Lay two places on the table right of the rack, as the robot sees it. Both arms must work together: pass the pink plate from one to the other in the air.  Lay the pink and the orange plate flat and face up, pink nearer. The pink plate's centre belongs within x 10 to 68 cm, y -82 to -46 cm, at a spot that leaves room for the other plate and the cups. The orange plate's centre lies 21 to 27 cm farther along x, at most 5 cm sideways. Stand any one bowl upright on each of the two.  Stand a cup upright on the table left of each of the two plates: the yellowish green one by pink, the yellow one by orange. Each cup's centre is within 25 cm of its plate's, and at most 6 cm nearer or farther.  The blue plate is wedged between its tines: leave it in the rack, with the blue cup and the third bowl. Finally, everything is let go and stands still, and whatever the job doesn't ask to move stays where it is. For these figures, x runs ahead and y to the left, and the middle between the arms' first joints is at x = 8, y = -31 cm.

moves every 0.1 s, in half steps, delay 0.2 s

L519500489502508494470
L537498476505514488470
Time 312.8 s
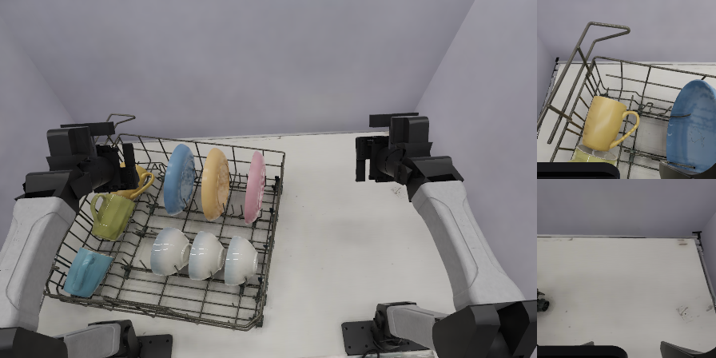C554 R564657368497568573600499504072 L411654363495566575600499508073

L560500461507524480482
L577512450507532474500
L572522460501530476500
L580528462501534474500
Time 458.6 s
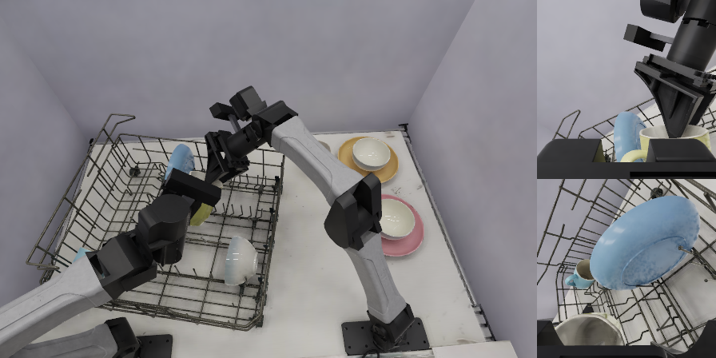C554 R465659361421560488546571554037 L449641349499520598583554490008

R502492500500500502486
R502496504
R502496502
R502496502
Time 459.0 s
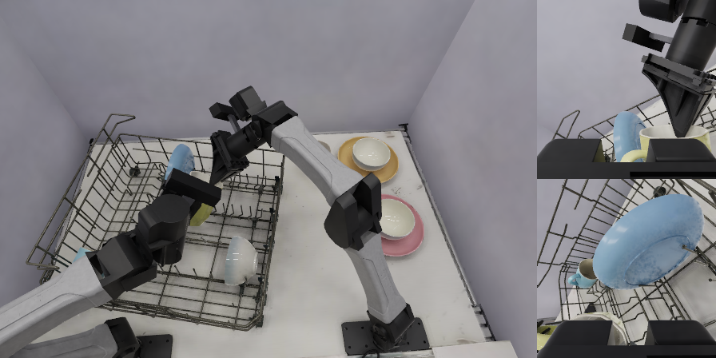C554 R464659361421559487545572553004 L449641349499520598583554490008

R502496502
R502496502
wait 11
L500502500500500500514
L500502500500500500514
L500502500500500500514
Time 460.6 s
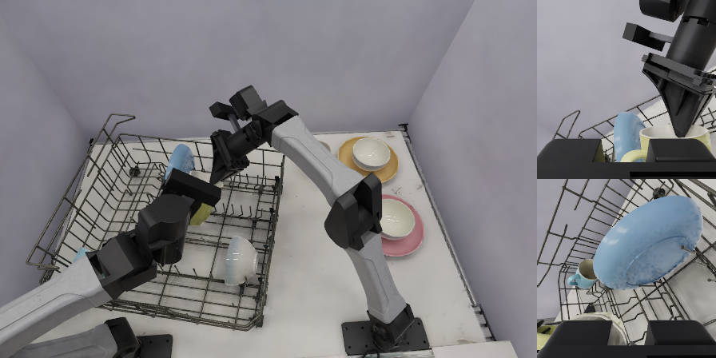C554 R464658361421560487545572553004 L449641349499520598583554490008

R498498496 L504504502
R496498494 L506506502
R496498494 L506506500
R496498494 L506506500
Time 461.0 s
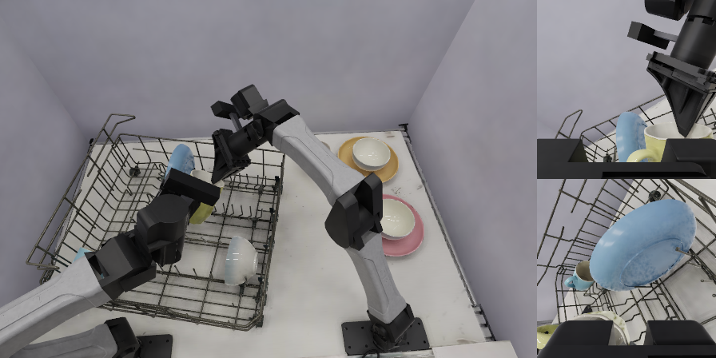C554 R465659362421560489547571553003 L448640349498519598584554492023

R496498494 L506506500
R496498494 L504504502
R496498494 L504504500
R496498494 L505502490
R496498494 L503500478
R496498494 L502496460
R498498496 L499492446
L491492437
L480498435496490508500
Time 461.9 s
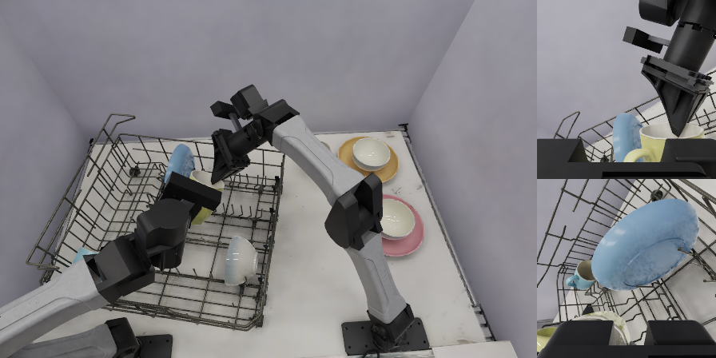C554 R465658361421560488545571554003 L452638345503518598585552488023

R525486513504502502498 L469506436493488512500
R547472525510502505498 L465512436493486516500
R569458526516500505498 L462516456493486518500
R586444531518502505498 L461516476495486518500
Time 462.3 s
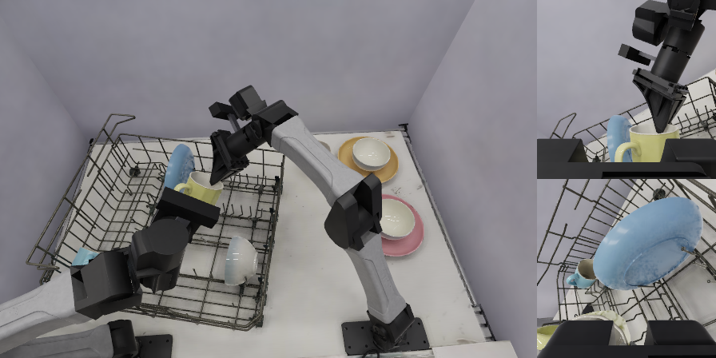C554 R465659361421560488545570556003 L454635336506517598587547486023

R595438525520502505498 L460518490497486518500
R570452510514498505498 L466516494497488518500
R566460498512496503498 L470514494497490518500
R570468494510496501498 L474514497497492518500
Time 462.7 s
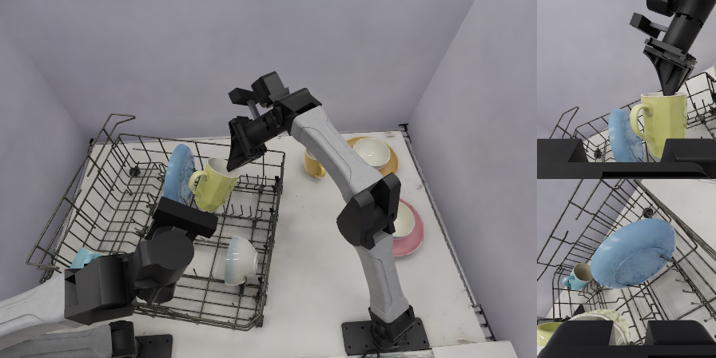C554 R478650368419559498545564562003 L453635333504518598587548488023

R582470494512498499498 L478512497497494516500
R568474494508498498498 L486508497497496512500
R576474494512500497498 L492506498500498508500
R579476490514498495498 L498504500
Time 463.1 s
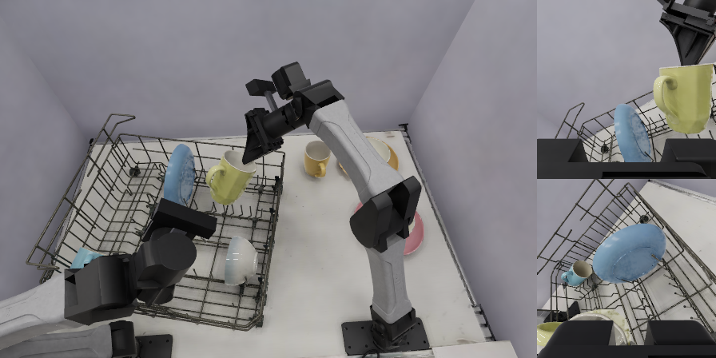C554 R488646369419559502545559567003 L450636332500519598585552490023

R587478483514498493498
R573482486510500495498
R577492482511500491498
R579502476513498487498
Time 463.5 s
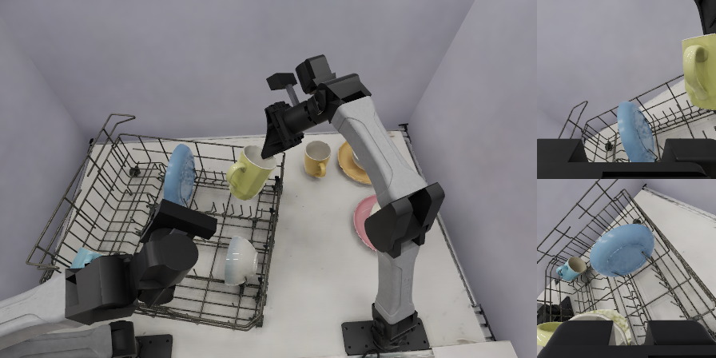C554 R499641368420560508546552572003 L449636332498519598584554491023

R592510473513498481498
R575510480509500482498
R577520480511500479498
R579534476511498475498
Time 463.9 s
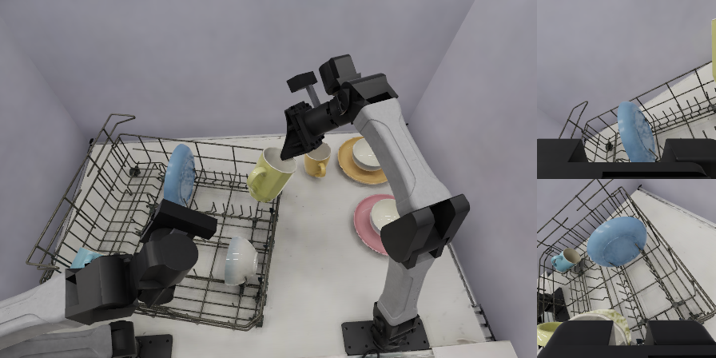C554 R511639365423562512547544576003 L449636332498519598584554491023

R592548471512496471498 L502504500
R577538482509498474498
R575544486511494475498
R571558488514490473498
